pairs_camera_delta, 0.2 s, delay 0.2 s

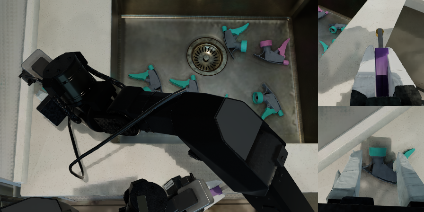R -206 -40 823, -58 -26 78, 62 -75 22, 45. L 104 158 779, 83 -26 49, 44 85 -29, 16. Camera 1063, 5 -25 -97

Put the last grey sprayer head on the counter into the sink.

R: position x=-14 y=-1 z=+31 rotation rx=-0.1 ry=+0.0 rz=+0.0 grip=+1 | L: position x=+0 y=+0 z=+0 grip=-16
